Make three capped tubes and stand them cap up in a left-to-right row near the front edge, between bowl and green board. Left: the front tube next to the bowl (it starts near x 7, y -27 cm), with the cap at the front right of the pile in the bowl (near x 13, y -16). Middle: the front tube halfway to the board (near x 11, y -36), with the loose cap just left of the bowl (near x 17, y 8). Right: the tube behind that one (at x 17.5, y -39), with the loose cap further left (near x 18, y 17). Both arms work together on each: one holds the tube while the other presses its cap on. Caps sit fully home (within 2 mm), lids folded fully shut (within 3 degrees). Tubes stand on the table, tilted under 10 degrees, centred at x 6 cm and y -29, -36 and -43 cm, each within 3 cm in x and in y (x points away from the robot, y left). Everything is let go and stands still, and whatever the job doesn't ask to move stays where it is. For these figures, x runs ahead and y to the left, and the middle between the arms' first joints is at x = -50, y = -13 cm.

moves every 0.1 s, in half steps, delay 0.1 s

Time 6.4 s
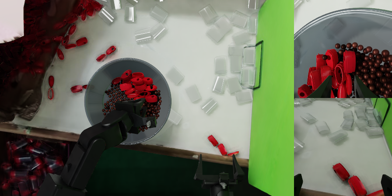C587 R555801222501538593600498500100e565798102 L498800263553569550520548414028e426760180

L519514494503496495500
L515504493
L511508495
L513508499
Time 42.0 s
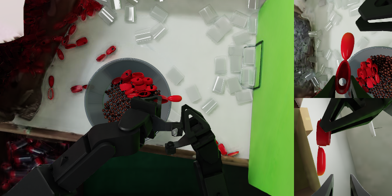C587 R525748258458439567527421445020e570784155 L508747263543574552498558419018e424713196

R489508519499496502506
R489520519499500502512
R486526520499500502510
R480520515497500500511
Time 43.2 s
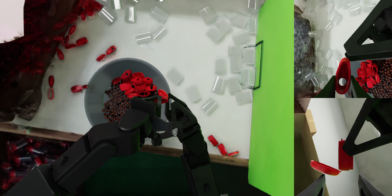C587 R515751264458440568529420447041e563782161 L508747263543574552498558419018e424713196

R489482495
R489482495
R492486494504500501493
R493490495504498501493
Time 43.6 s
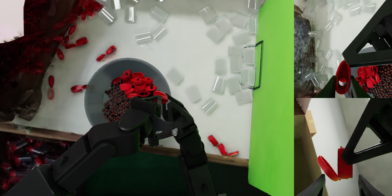C587 R513749264458440568529420447040e562782162 L508747263543574552498558419018e424713196

R498494499503498502480
R502496501502500501484
R504498501500500503493
R503496500
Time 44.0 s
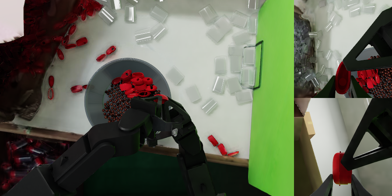C587 R512749263457439567529421446022e561782162 L508747263543574552498558419018e424713196

R503496500
R503496500
R503496500502502501506
R503496500
R503496500
R503496500
R503496500
R503496500
R503496500
R503496500
R503496500
R503496500
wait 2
R504502498 L502498501500500500516
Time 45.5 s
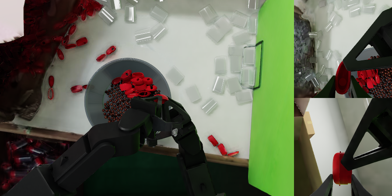C587 R512749263457439567529421446022e561782162 L508747263543574552498558419018e424713196

R506504499 L502494501501500498516
R506506499 L489484495500498500510
R504506501 L479476488
R503506500 L478468482
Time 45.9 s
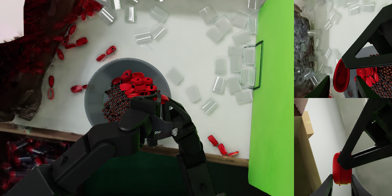C587 R512748263458438566529422445022e561782162 L507747263542575551498557418032e423713196

R503506500 L477460484
R501510496484492501500 L483470478513508492500
R499516492472484502500 L488484475525518486500
R502508477474484502500 L480500469526520487500
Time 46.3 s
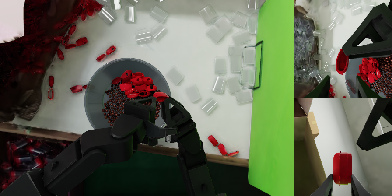C587 R512749265457443570532418453022e562782162 L504741260545570555497563422032e417713194

R500518476472484502500 L479518468523518492500
R496514475473484503500 L486512468524518490500
R497510476474486502500 L489506468525518488500
R499510477473488503500 L485514470526518491500
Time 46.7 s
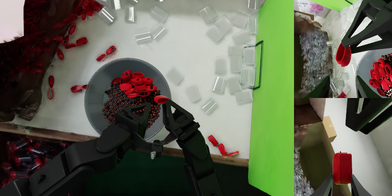C587 R512751263451458576539411476022e568783157 L501743257558555561494577437032e407719189

R502512477475490504500 L482522470523518495500
R501512478475490504500 L484524471523518495500
R502514480473490503500 L485522472526518494500
R505512479473492503500 L485530472525516496500
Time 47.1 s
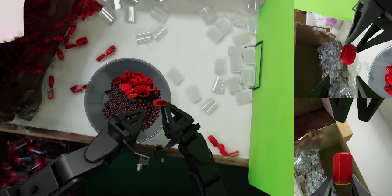C587 R511753260446472580543410498022e572783155 L498744254568537563492589456032e399725184

R507512480473494503500 L484532474525516496500
R505510482475496504500 L483530478524516497500
R505508482475498504500 L481532482524514497500
R503508482475498504500 L483532486527514497500e484538474
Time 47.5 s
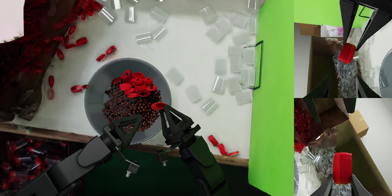C587 R511755258444487582546413518022e575783155 L496748251577521561491597477032e395731179

R501506481475496504500 L481538489526514498500e487540476
R502508484475498504500 L482538495522512496500
R505504486477502505500 L479532505526510498500
R502504484477502505500 L480534508526508501500
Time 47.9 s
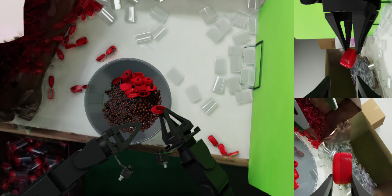C587 R511758256444503583548420535022e575783154 L495751247585505553493600501032e393738176

R495502482477500505500 L481542506526508501500
R496502485475502504500 L488542504526510501500
R500498490477506505500 L493542507526510501500
R496492488479506505500 L501532508529510501500
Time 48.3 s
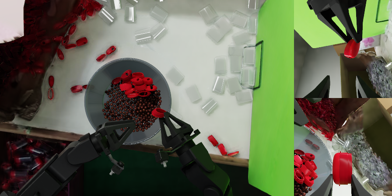C587 R511760253446519582551430550022e571784154 L491755247589493545494597525032e394743174

R495494487478504504500 L502528511529508501500
R496496488478506504500 L499528512529508501500
R499496492478508504500 L498532513529508501500
R494496488478508504500 L504530515530508502500
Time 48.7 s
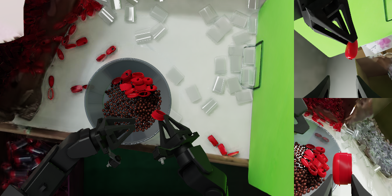C587 R510762251451534580555441559022e565785156 L492759247593484533498587549032e400747176

R495496489479510502500 L508526520532506503500
R493492493489504505500 L508514523516500502500
R497492498 L508508523
R504496498 L510496510
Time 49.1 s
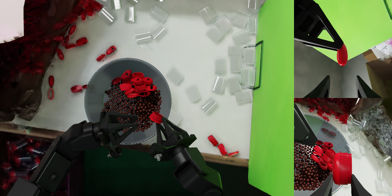C587 R509762249454544578559450563022e559785157 L493763249595481526499578563032e408750179

R504498498 L515492506
L521490505
L521490505
L517492504
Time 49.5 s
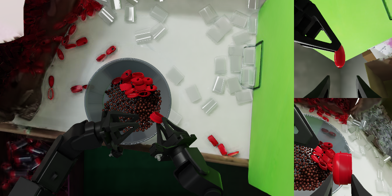C587 R509762249454543578559450563022e559785157 L495763249595481526499578562032e409750180

Re512498501 L512492504
Re510498500 L507494505
L506492502
R497502498 L508492503
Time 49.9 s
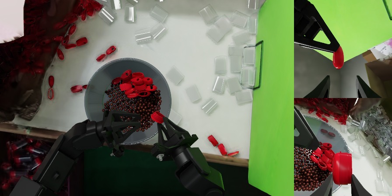C587 R510761249454543578560451563022e560785157 L495763250595481526498578562032e409750180

R497502498 L507492500
R497502498 L507492500
R497502498 L509492501
R497502498 L509492501
R497502498 L509492501
L507492500
L507492500
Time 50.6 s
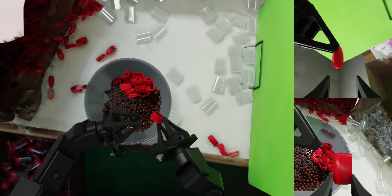C587 R509761249454543578560450563022e560785157 L495763250595481526498578562032e409750180

L506492502
L506494502
L506494502
L506494502
L504494501
L504494501
L504494501
L504494501
L504494501
L504494501
L504496501
L504496501
hold
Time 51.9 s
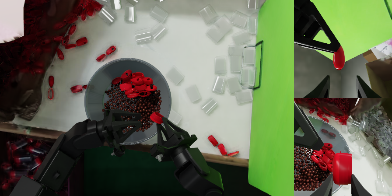C587 R509761249454543578560450563022e560785157 L496763250595481526499578563032e410750180

hold
hold
L514500498
L527498497499504502500
L526494494499506502500
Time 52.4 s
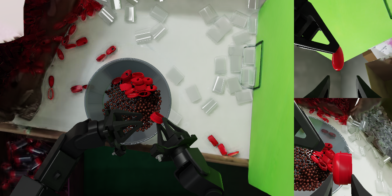C587 R509761249454543578560450563022e560785157 L497763250595481526498578563032e410750181

L523492499
L517496500
L518498498
L517496497
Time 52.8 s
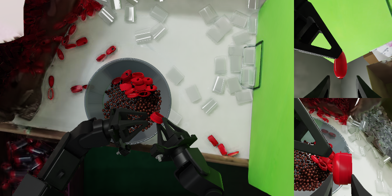C587 R509761249454543578560450563022e560785157 L501761250595481525499578562032e412749182

L514498498
L514498500
L517498500
L517498500
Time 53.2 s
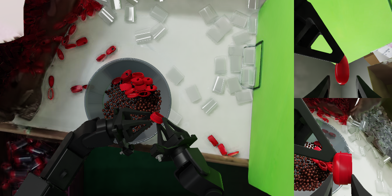C587 R509761249454543578560450563022e560785157 L503760251595481525499578563032e414749183

L507502500
L502506501
L499506502
L500506500
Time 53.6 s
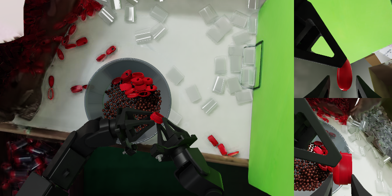C587 R509761249454543578560450563022e560785157 L505759251595481524500578563032e415749183

L500506500
L500504500
L500506500
L501504498
L500504500
L501504498
L501504498
L501504498
L501504498
L501504498
L501504498
L501504498
L501504498
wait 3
L504500501498502499500
L510498500
L509496501
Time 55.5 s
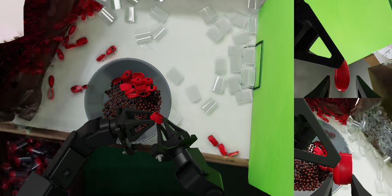C587 R509761249454543578560450563022e560785157 L505760251595481525499578562032e415749183

L504494501
L502494501501500498479
L500496503501500498479
L499498502500500500490
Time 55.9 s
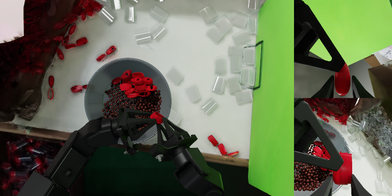C587 R509761249454543578560450563022e560785157 L506760251595481524500578562020e416749184

L499498502500500500494
L499496502500500500494
L499496502500500500494
L499496502500500500504
L499496502
L499496502
L499496502
L499496502
L499496502
L499496502
L499496502
L499496502
L499496502
L499496502
L497496500
L497496500
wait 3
L497498500
hold
hold
R500502500500500497515 L499498502
R501504498501500496515
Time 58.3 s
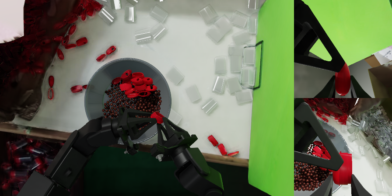C587 R509761249454543578560450563025e561785157 L507760251595481524500578562018e416749184

R513496485500500497509 L497496500
R525488471500502500500
R537478465502504501500
R542484461497506500500
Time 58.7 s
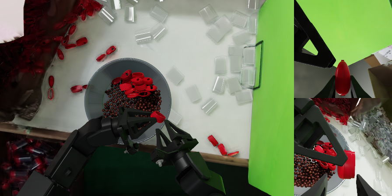C587 R510759245454543577558449564036e561786156 L507760251595482524499578562018e416748184

R557478467495518497512
R571472469493526493512
R558508497484518501508
R545550527477510508500
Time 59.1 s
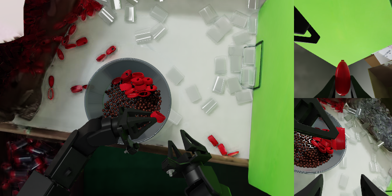C587 R520755239463549579563451560047e563787153 L506759251595481524499578562018e416748184

R539594549466504510500e532490503
R534608556464502513500e535486510
R531612554465500512500 L490492503489492488500
R517606546465496515500 L480482508477486477500
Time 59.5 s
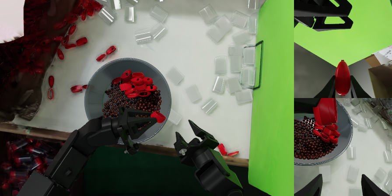C587 R526771246459560569567468567049e568786154 L506759252595480525500579561018e416749184

R513606536468496514500 L480488498475488477500
R517604532471496516500 L478486499475486477500
R508604516473492518500 L484478498476488476500
R504602508475490514500 L486474495477490477500
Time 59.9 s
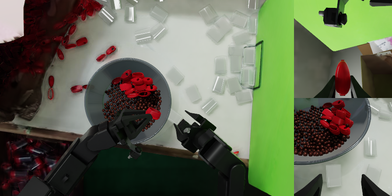C587 R525790251447566554564489576049e570783156 L503755254587471540509589545018e413752180

R502600504477490515500 L485478497477488477500
R500600503477488515500 L483478496477488477500
R507566500484494506500 L485480497476488476500
R513532502490502498500 L485478497476488476500
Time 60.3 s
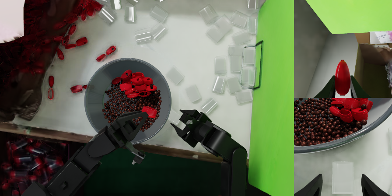C587 R523807252435564541557506582049e572781159 L500751255576465555522593530018e410755177

R508506503 L485478497477488477500
R505502503 L485476497477488477500
R505502503 L487476498476488476500
R505502503 L492474497478490475500
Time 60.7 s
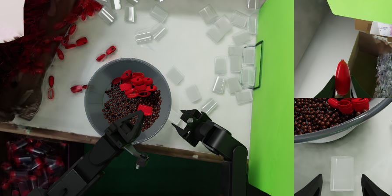C587 R524809251435565539557508582049e573780160 L497746256563464569536592515018e409758174

R505502503 L492476497478490475500
R505502503 L492478497476488476500
R505502503 L496476495476490476500
R505502503 L502472494477492474500
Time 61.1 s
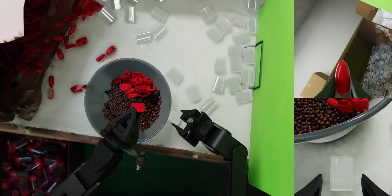C587 R524809251435565539557508582049e573780160 L493743257549469582550586503018e408760172

R503500502 L503474495477494474500e522522493
R504500501 L506478495476496476500e522522493
L502480497475496477500
L504476498478496479500
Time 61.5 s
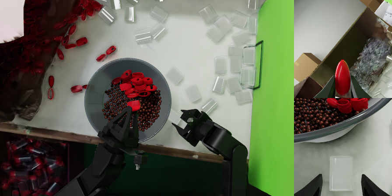C587 R524809252436566539557508581049e573780160 L491740258539479590564576490018e410763171

L503476500478498479500
L507482500475500480500
L502486501475500483500
L503482502475504483500
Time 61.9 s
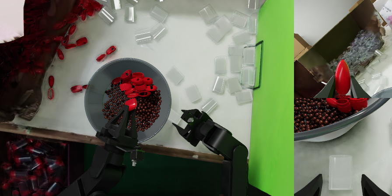C587 R525809252436566539558507581049e573780160 L489740258534494594574563477018e411763171

L503480502474504484500
L504480505476506486500
L503488507476508486500
L495498511475506487500
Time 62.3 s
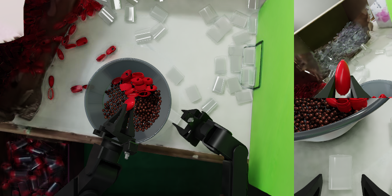C587 R525809252436566539558507581049e573780160 L488740259538511592579548462018e411762173

L495502511474508489500
L494504513473510490500
L486510520471510492500
L484516523470510491500
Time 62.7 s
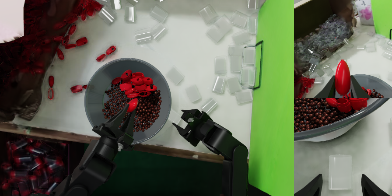C587 R525809252436566539558507581049e573780160 L490741258549526583577531445018e410760174

L478522524469510493500e497488508
L476526524470510494500e497488508
L479524527469510493500
L483526525467512494500
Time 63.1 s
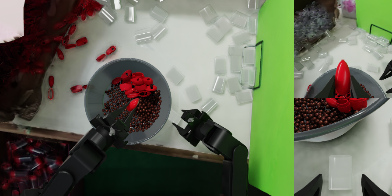C587 R525809252436566539558507581049e573780160 L490744259562540568570512430018e410757176

L484522526469512493500
L488526524467512491500
L488528524467512491500
L491528523467514491500
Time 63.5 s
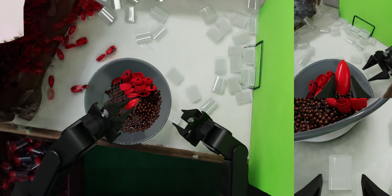C587 R525809252436566539558507581049e573780160 L489748260572549548560490420018e410753179

L495518521481506496500
L502510518494498498500
L505506506
L507506505
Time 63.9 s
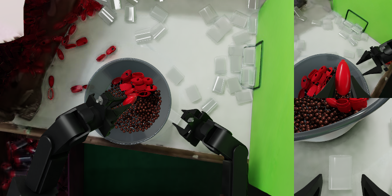C587 R525809252436566539558507581049e573780160 L488750262576552539555480419018e411750181

L507506505
L507506505
L507506505
L507506505
L505504503
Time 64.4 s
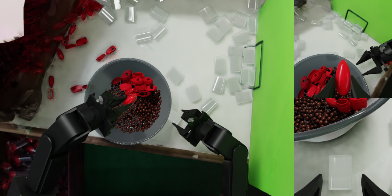C587 R525809252436566539558507581049e573780160 L488751262576552539555480419018e411750181

L502502501
L500502503
hold
hold
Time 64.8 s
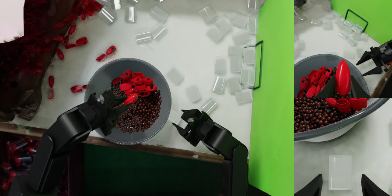C587 R525809252436566539558507581049e573780160 L488751262576552539556479419018e412750181

hold
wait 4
R494504501
R489506502
R484508501
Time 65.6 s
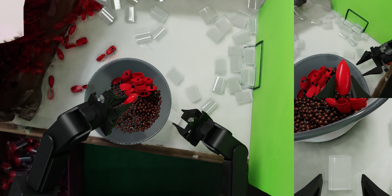C587 R525809252436566540558508581049e573780160 L488751262576552539556479419018e412750181

R483508500
R478510499500496500500
R476512500
R477512498
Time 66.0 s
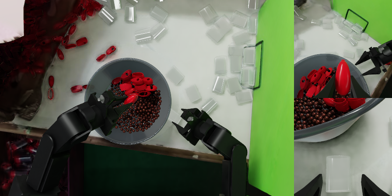C587 R524811253436566540558507581049e573779161 L488751262576552539556479419018e412750181

R478512497
R478514497
R480512498
R482512497
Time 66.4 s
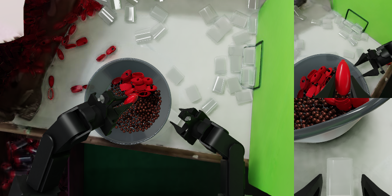C587 R523813253436566540558507581049e572779161 L488751262576552539556479419018e412750181

R484514498
R488516499
R494516498
R497512498
